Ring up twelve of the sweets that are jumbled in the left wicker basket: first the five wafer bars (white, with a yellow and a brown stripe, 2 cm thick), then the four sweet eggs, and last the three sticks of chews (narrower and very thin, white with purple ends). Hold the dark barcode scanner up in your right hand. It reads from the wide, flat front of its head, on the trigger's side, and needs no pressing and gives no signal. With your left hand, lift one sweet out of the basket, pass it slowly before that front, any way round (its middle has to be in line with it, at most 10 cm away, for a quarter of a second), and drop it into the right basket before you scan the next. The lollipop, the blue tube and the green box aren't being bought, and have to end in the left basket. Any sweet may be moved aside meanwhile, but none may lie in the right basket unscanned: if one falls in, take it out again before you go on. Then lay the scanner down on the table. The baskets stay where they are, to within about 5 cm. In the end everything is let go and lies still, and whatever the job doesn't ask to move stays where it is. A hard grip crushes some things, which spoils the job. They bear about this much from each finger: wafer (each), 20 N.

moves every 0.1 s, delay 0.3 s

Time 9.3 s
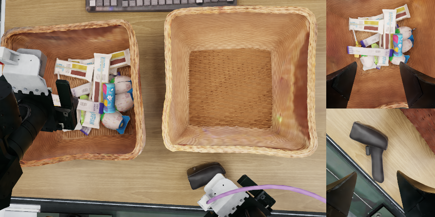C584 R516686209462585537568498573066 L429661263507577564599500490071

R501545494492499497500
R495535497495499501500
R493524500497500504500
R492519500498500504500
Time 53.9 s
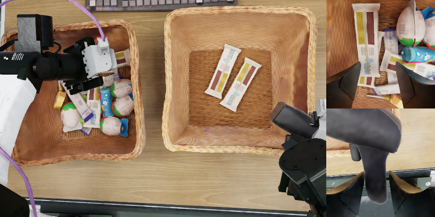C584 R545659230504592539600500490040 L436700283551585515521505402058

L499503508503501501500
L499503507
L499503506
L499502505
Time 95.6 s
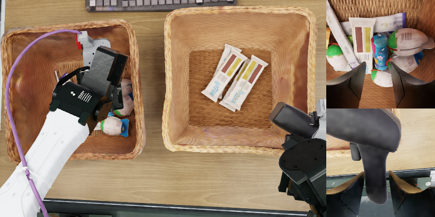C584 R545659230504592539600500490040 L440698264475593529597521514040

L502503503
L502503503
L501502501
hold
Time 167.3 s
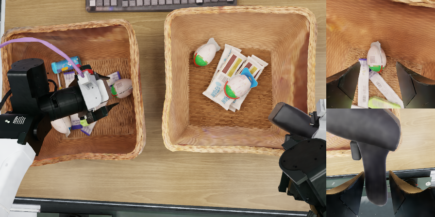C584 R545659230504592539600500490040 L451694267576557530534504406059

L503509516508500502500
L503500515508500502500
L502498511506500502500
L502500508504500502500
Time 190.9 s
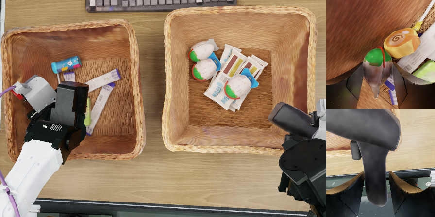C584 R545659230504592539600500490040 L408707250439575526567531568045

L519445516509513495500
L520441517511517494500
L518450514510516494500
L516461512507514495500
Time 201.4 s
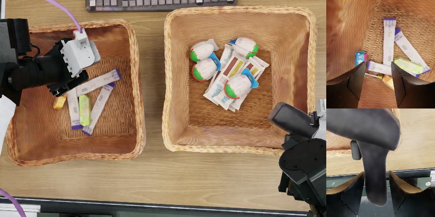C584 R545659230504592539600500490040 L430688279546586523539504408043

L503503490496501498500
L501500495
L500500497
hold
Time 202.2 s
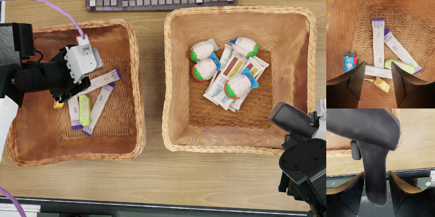C584 R545659230504592539600500490040 L432689275549585518538498407043

L497521501496500509500
L495538501494500515500
L494552501493500520500
L495548502495500518500
L494537505498499514500
L493518510502498510500
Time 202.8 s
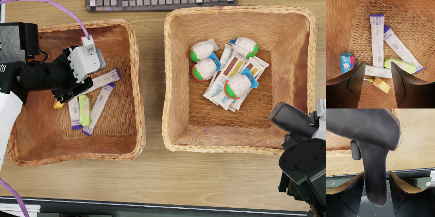C584 R545659230504592539600500490040 L431700273541591510536494407043

L493506512504497507500
L495501510504498505500
L497501508503498504500
L497501506503498504500
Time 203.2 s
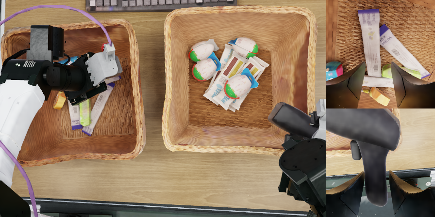C584 R545659230504592539600500490040 L431707273535593507536494407043

L497501505502498504500
L498501504502498503500
L499500503
L500499502
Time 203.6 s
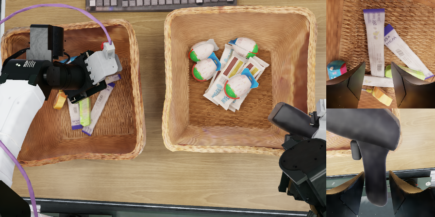C584 R545659230504592539600500490040 L430707274533594510537497407043

hold
hold
hold
hold
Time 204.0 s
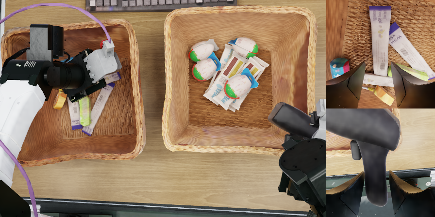C584 R545659230504592539600500490040 L429707275531594511539498408043

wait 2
L501502500
L501505499
L501506500
L501507500
L501508502500501500500
L501508502
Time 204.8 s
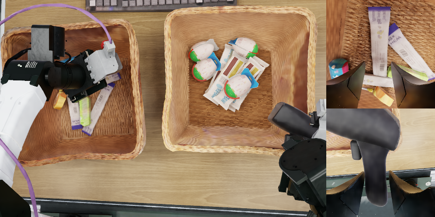C584 R545659230504592539600500490040 L430708274531594511539498408043

L501510501
L500512500
L500512499
L500513500499500501500
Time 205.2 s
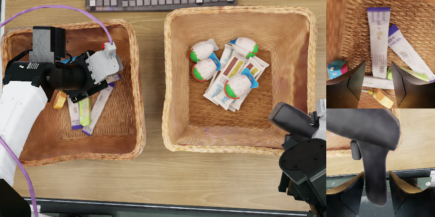C584 R545659230504592539600500490040 L430709275531594511538498408043

L500513501
L500513501
L500511500
L499508500
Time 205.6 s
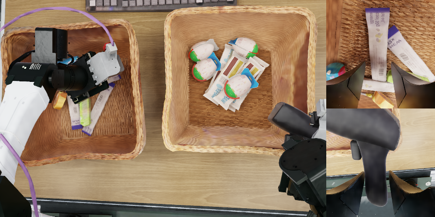C584 R545659230504592539600500490040 L430711274531594511538498408043

L499506501
L499505501
L499505501
L499505501
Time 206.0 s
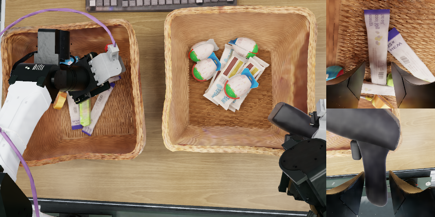C584 R545659230504592539600500490040 L430712274531595511538498408042

L499505501
L499505501
L499505501
L499505501498500500500
L499505501498500500495
L499505501498500500495
L500505500498500500491
L500505499498500499491
L500505499498500499491
L500505498498500499491
L501505498498501499491
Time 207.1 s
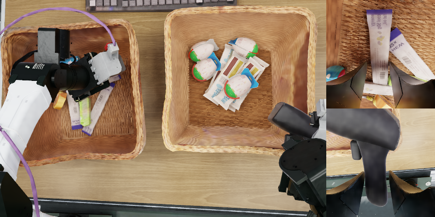C584 R545659230504592539600500490040 L430712275530595511539499408033

L501505498498501499491
L501505498498501499495
L501505498498501499495
L502505498498501499495
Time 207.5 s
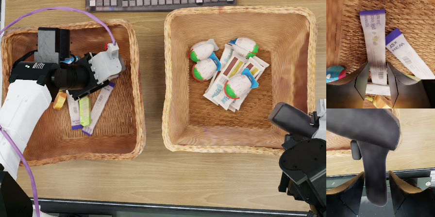C584 R545659230504592539600500490040 L430712275530595511539498408030

L502505498498501499506
L501505498
L501505498
L501505498
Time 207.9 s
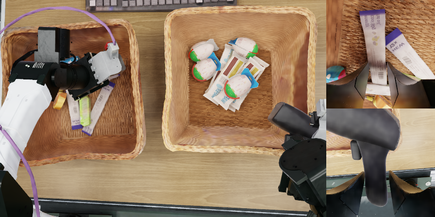C584 R545659230504592539600500490040 L430712275530595511539498408030

L502505498
L501505498
L501505498
L503499500500500495500
L506493503502501492500
L512488505504501487500
L518483508506501482500
L526480511508501479500
L530477513510501479500
L525468513511500478500
L521460512512499476500
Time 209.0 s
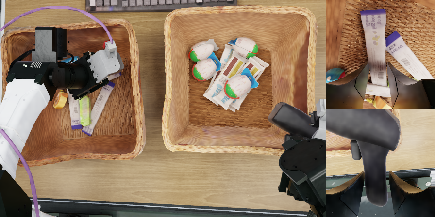C584 R545659230504592539600500490040 L433712276539591512539495408030

L517445513515499474500
L515432513517499472500
L513432512517499475500
L514438509515500478500
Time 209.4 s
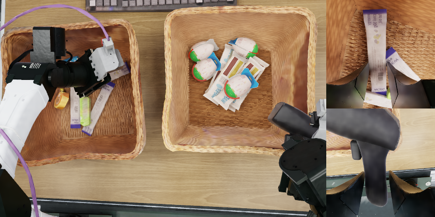C584 R545659230504592539600500490040 L438708278556581517539492408029

L512454505511501484500
L509466502508501489500
L506473501506501493500
L504474501506501494500
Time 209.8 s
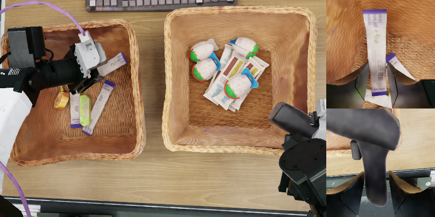C584 R545659230504592539600500490040 L441698281567570524539494408029

L503475501506500495500
L503475501506500495500
L502477501506500496500
L501482501505500497500
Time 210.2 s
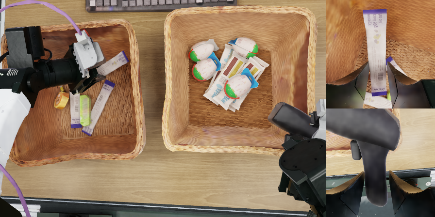C584 R545659230504592539600500490040 L442697281570568524539493408029

L501491500
hold
L500505499
L499505500
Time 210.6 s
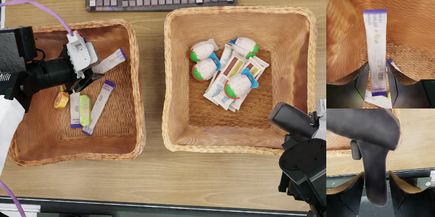C584 R545659230504592539600500490040 L442690281572563528538498408029

L499504501
L499503501
L499503501
L499503500
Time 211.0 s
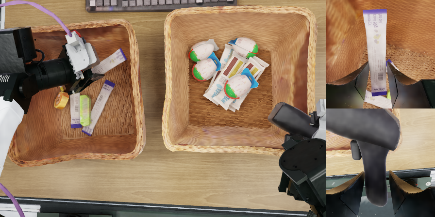C584 R545659230504592539600500490040 L443690281572563528538497408029

L499503500
L499503500
L499503500
L499503500
L499503500
L499503500
L499502500
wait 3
L498490499500498500500
L496480497500496499500
L497455493501492497500
L500430489502487495500
L521413487504484496500
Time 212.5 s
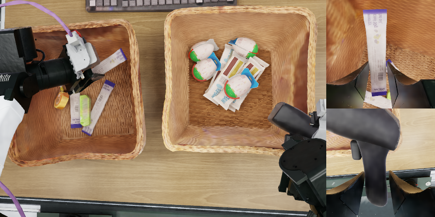C584 R545659230504592539600500490040 L442691281572563528539496408029

L540407486505483497500
L561419486503482499500
L576433487501482499500
L577448489501478500500
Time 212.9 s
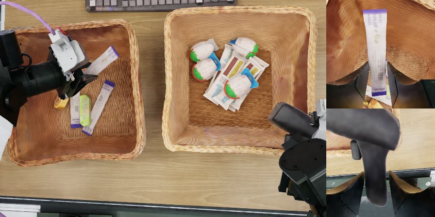C584 R545659230504592539600500490040 L447670276570561539551496414029

L574455492502475500500
L572458493504472500500
L573457494507471499500
L574460496508470497500
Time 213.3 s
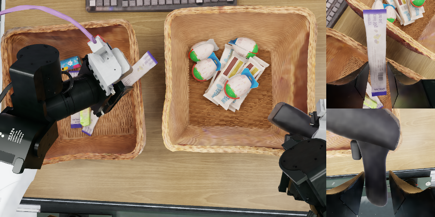C584 R545659230504592539600500490040 L471661268565564541557495418029

L575470497508470497500
L569479499507471497500
L562481499507472497500
L542486507507476496500
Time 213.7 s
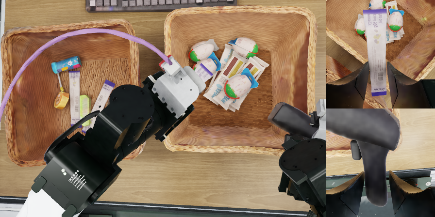C584 R545659230504592539600500490040 L498654260556565552569498428029

L526491512506480496500
L509495517506484497500
L503493519506488496500
L504490517506492496500
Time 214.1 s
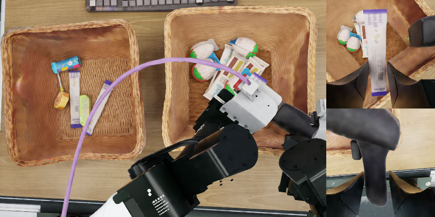C584 R545659230504592539600500490040 L518657257545565562580501440029

L506488517507494494500
L507490519507495495500
L507493520507495495500
L507497519506495496500
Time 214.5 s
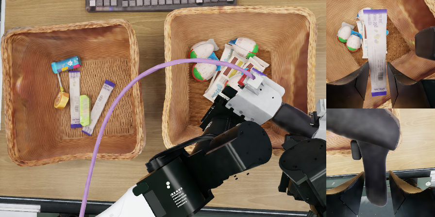C584 R545659230504592539600500490040 L518660258542565563583502444029

L507499518506496496500
L507504521505496497500
L508510524505497497500
L502528532501497499500
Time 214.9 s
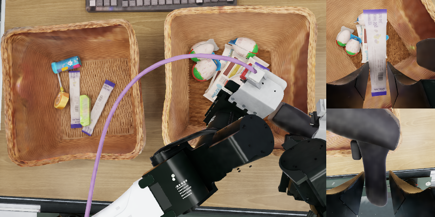C584 R545659230504592539600500490040 L520662262542564565584501445029

L496543538498498501500
L489547538496499503500
L484544535496499503500
L488528525498501501500
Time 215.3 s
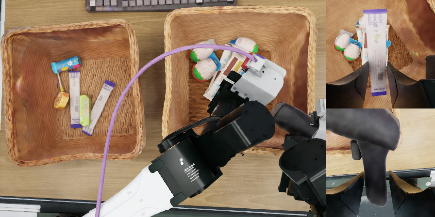C584 R545659230504592539600500490040 L520671268540565564585500447029

L494514518500502500500
L502499512503502498517
L506494508504502498517
L506491507505501498514
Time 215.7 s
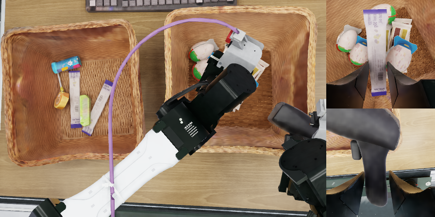C584 R545659230504592539600500490040 L513687277535573559586500449030

L505491506504501498500
L504492506504500499500
L504492506504500499500
L503492506504500499500
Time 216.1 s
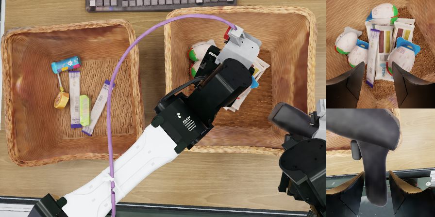C584 R545659230504592539600500490040 L514687277536573558585499448045

L502493505504500499500
L501494504
L500495503
L499497501
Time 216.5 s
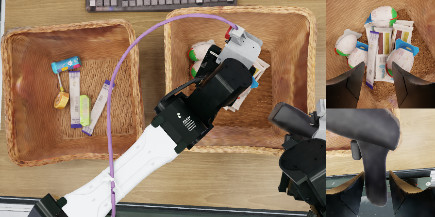C584 R545659230504592539600500490040 L515686278538571559585499447045

L499498500
hold
hold
hold
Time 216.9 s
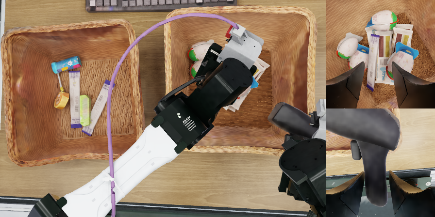C584 R545659230504592539600500490040 L515685279537570561585500448045

hold
L500499499
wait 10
L494491497499500501500
L488483496
L472463492497500502500
L457444488495500503500
L439434486494500504500
L429430486493500503500
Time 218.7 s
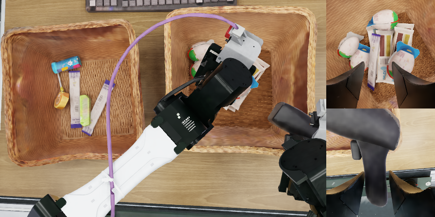C584 R545659230504592539600500490040 L513684278536571560585501447045

L418447483491501504500
L412467478489502505500
L409492475487503506500
L410510473486504506500
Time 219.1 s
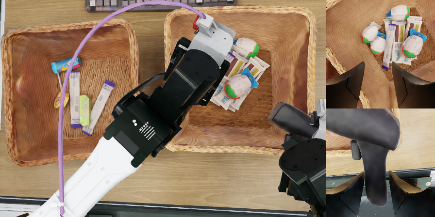C584 R545659230504592539600500490040 L494663277534572560587501450045

L416533471485504506500
L423545474485505505500
L436559476487505504500
L447564481490505503500
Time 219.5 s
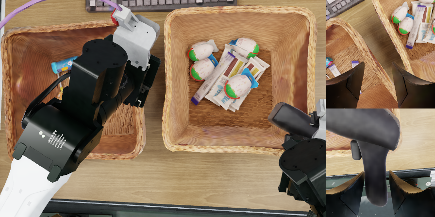C584 R545659230504592539600500490040 L460660273528579555589501454045

L462560488494505501500
L473551495498504500500
L484533503501504498500
L491522505503504498500
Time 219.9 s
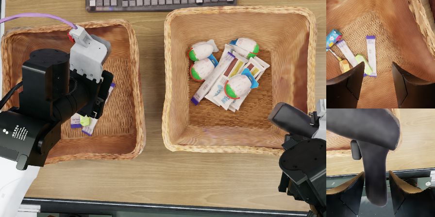C584 R545659230504592539600500490040 L441681266522587544589500455045

L497509507503503497500
L501504505502503498500
L502501503501502497500
L502501501500502498500
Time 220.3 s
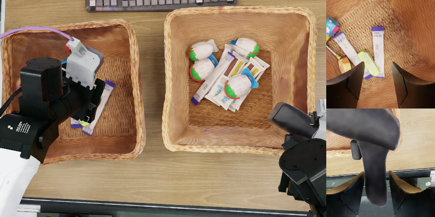C584 R545659230504592539600500490040 L437688266522587544589501454045

L502502499499502498500
L502502498498502498500
L502503498498501498500
L501503498
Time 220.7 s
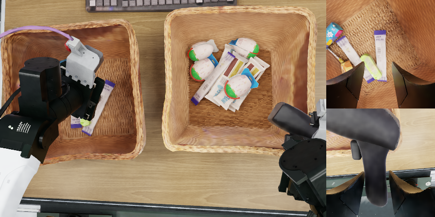C584 R545659230504592539600500490040 L437688267523586546588502453045

L501502498
L500503498
L500503498
L499503498
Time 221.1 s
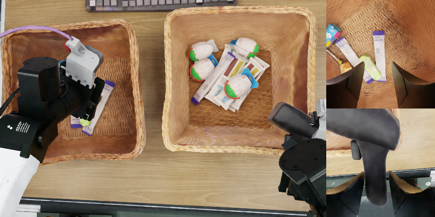C584 R545659230504592539600500490040 L437688267525585546588500452045

L499503498
L499502498
L500502498
L500502498
L500502499
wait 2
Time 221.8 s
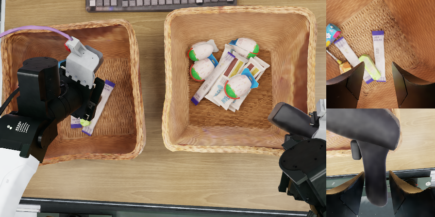C584 R545659230504592539600500490040 L437688267525586545588499452045

hold
hold
hold
L500510501497499501500
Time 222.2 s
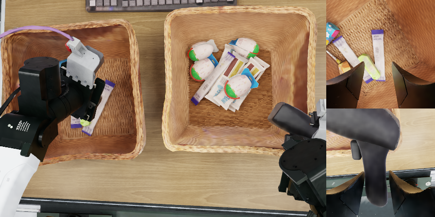C584 R545659230504592539600500490040 L437690266525587543588499452045

L500522501494498503500
L500539502490497505500
L500549502489496507500
L500543504492496506500
L501533505497497504500
L501516506501498502500
L501505507504498501500
